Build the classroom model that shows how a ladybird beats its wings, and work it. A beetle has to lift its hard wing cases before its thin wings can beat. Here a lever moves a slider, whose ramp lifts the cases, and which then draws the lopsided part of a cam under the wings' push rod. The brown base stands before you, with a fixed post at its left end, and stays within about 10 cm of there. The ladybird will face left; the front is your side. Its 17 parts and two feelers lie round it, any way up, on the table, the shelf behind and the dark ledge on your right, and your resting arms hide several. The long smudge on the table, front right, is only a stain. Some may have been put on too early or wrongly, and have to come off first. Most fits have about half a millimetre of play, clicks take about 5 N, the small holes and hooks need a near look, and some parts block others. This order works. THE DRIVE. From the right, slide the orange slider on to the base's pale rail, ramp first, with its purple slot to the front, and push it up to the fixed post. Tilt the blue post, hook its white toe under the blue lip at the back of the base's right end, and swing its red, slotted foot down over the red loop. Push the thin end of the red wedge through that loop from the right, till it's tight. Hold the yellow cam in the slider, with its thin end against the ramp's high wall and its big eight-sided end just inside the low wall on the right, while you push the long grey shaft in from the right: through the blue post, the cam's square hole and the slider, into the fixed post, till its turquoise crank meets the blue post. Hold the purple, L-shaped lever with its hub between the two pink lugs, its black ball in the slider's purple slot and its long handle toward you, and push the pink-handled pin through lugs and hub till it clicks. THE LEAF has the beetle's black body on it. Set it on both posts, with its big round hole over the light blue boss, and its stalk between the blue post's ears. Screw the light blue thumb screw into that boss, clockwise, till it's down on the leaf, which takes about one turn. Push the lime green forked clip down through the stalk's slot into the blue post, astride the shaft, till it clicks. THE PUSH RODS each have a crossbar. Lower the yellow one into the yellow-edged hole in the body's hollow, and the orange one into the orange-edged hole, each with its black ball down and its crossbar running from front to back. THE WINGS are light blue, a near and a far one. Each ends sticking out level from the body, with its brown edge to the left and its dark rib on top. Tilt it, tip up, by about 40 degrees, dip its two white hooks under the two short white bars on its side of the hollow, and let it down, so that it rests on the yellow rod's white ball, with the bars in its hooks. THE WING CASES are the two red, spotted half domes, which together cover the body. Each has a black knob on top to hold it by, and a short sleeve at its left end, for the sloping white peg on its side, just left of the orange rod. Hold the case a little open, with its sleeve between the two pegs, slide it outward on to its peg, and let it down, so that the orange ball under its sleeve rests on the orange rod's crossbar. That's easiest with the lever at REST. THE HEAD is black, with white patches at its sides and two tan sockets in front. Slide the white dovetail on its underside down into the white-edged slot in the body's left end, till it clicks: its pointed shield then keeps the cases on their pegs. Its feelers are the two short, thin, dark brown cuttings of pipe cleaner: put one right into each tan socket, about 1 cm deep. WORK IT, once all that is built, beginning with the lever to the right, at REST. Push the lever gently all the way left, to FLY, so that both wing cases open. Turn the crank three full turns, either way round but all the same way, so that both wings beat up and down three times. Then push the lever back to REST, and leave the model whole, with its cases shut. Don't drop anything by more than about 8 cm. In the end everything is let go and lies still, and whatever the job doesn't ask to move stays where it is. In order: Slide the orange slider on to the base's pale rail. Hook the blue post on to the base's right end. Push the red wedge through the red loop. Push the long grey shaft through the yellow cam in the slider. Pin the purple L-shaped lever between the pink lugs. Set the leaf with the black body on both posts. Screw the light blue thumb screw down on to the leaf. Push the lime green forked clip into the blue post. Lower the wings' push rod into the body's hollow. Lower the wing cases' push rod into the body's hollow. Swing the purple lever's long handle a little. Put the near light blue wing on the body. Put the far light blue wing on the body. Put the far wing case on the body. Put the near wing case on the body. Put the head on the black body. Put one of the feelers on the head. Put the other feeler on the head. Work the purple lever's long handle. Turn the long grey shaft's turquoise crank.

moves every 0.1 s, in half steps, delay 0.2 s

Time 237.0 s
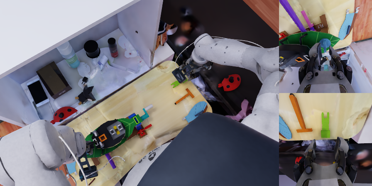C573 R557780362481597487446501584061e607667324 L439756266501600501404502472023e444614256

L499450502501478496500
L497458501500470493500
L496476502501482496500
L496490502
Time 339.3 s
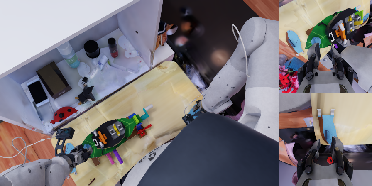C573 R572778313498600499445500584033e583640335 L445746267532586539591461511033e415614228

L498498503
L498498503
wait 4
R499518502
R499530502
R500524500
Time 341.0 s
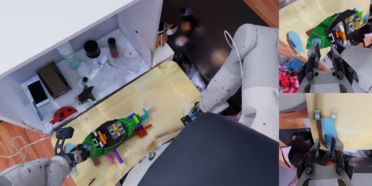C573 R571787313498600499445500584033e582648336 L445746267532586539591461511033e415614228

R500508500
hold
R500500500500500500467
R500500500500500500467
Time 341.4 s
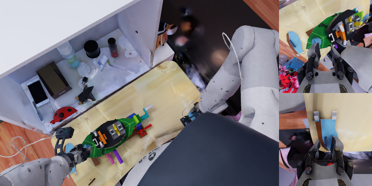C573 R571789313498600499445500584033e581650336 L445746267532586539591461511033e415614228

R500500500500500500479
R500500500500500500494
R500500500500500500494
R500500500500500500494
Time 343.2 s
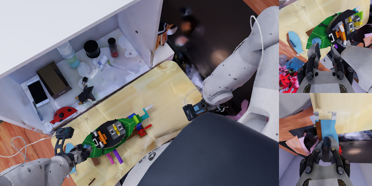C573 R574762315510599494466509594007e586623331 L445746267532586539591461511033e415614228

R438404485497528486494
R430408482497528486494
R422414477497526486494
R420420473497526486494e455460477
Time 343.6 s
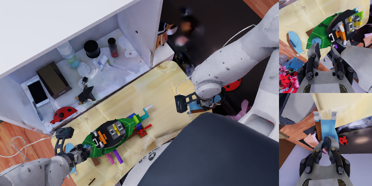C573 R566742313521597488492514599007e583609325 L445746267532586539591461511033e415614228

R412428473497524486494e445468482
R410434473498524484494
R419448474499520487494
R432462476498516492494
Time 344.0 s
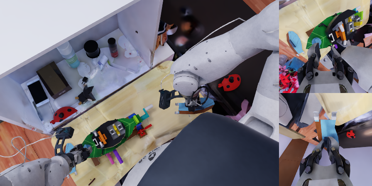C573 R550726306529593479515517597007e575602321 L445746267532586539591461511033e415614228

R439466476498518492494
R461480486499510494494
R458484487499508494494
R449478476498516492494
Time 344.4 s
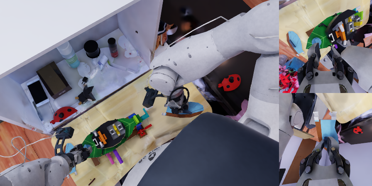C573 R537718301532591473530517594007e566601320 L445746267532586539591461511033e415614228

R436474474498518492494
R461484483499510494494
R459488482499510494494
R447486472498516489494
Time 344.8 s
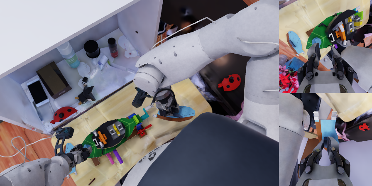C573 R527714297534589469540516590007e559601319 L445746267532586539591461511033e415614228

R433484470498518489494
R457492481499510494494
R457496481499512494494
R445496471497518491494
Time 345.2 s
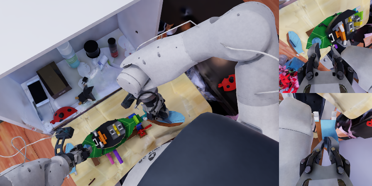C573 R517711292536586464551514585007e550603317 L445746267532586539591461511033e415614228

R433496467495520489494
R460498481497512493494
R460506481498512492494
R447510472498518489494
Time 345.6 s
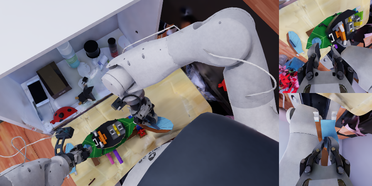C573 R507711286537583458562512578007e542607316 L445746267532586539591461511033e415614228

R437514465498520489494
R440520467496522488494
R442528468496522488494
R448532470495520489494
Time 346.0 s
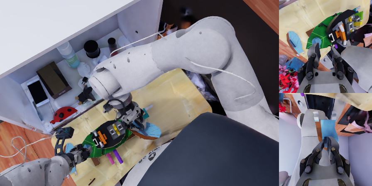C573 R496713281537580452572508569007e534613314 L445746267532586539591461511033e415614228

R457536474497516491494
R466538479498514492494
R473534482497512493494
R480528487498508496494
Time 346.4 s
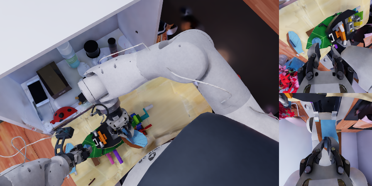C573 R487719275536576446581504558007e526622312 L445746267532586539591461511033e415614228

R487520491499506497494e483516489
R492518494e486512488
R496520499
R496518499
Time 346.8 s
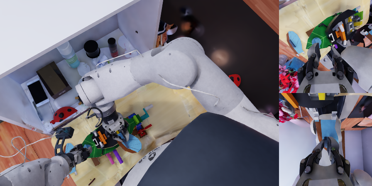C573 R483724272535574443585502553007e522628311 L445746267532586539591461511033e415614228

R497516498
R498514499
R498514499
R497514501
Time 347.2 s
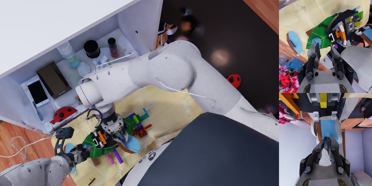C573 R482727272535574443585501553007e520630310 L445746267532586539591461511033e415614228

R498510499
R500504500
hold
hold
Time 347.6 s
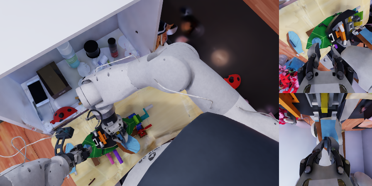C573 R482729272535574443585501553007e520632310 L445746267532586539591461511033e415614228

R500512500
R502522501
R502526501
R500524500
R500518500
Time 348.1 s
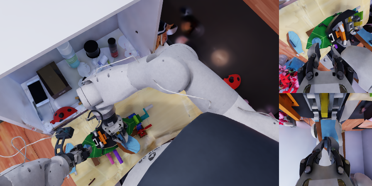C573 R482732272535574443585502553007e519634310 L445746267532586539591461511033e415614228

R499508504
R497502508
R496498507
R496496507
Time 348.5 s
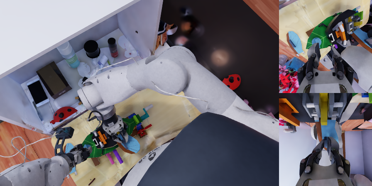C573 R481735273535574443585501553007e519636309 L445746267532586539591461511033e415614228

R496494507
R497494505
R497494505
R497492508
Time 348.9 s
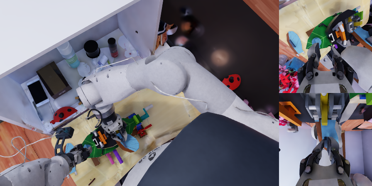C573 R481734274535574443585501553007e518637309 L445746267532586539591461511033e415614228

R498494506
Re506504506
Re504506508
hold
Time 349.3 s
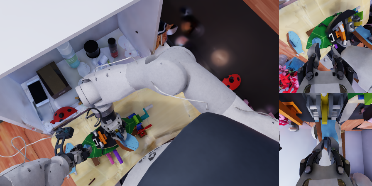C573 R480733275535574443585501553007e518636309 L445746267532586539591461511033e415614228

hold
hold
R503508495513502506494
R507516490526502515494
R509518489533498519494
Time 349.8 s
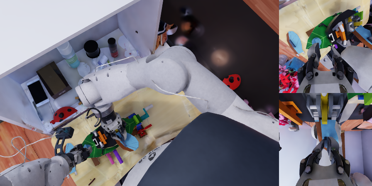C573 R480733274534575444585501553007e519636310 L445746267532586539591461511033e415614228

R509518489533498522494
R508520491533498522494
R507520493534498521494e499454480
R506518494531498518494e492458473
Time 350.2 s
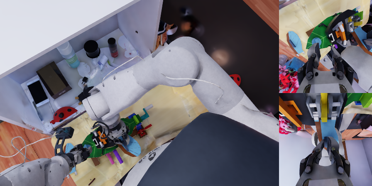C573 R482737272522590462585501552007e523628312 L445746267532586539591461511033e415614228

R506516499528496516494
R504512498523496513494
R503512499521498512494
R503512499520498513494
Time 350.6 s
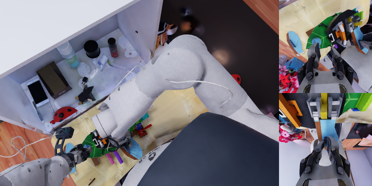C573 R483741270511598481585501552007e522622309 L445746267532586539591461511033e415614228

R503514499520498513494
R502510501516498508494e498512503
R502504501508498503494e502514511
hold
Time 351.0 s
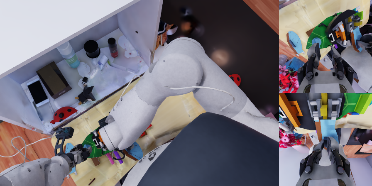C573 R483744270502600494585501553007e521620306 L445746267532586539591461511033e415614228

hold
hold
R499500502502500501518
R499500502502500501518
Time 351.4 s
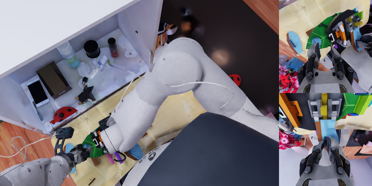C573 R483744270501600496585501553007e521621307 L445746267532586539591461511033e415614228

R500500500500500500514
hold
hold
hold
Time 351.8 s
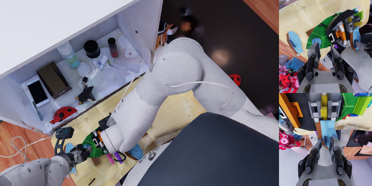C573 R483744270501600497585501553023e521621307 L445746267532586539591461511033e415614228

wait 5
R500482500 L481502497495498504500
R500464500 L460506492489496505500
R499450504497500505500 L437512489484494509500
R501444510494498508500 L427516487482492512500
R501454513497498508500 L439514490485492512500
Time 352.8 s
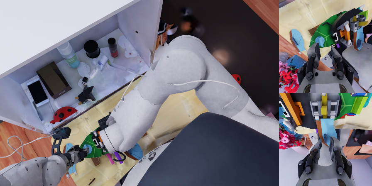C573 R483740270501600496585501553023e523618307 L440747266530589535592463515033e416613229

R506484531494498513500 L441520492483492511500
R514508551491498518500 L436526488482492509500
R522516561489500517500 L434530487483494511500
R525526556489500512500 L441538487482494509500
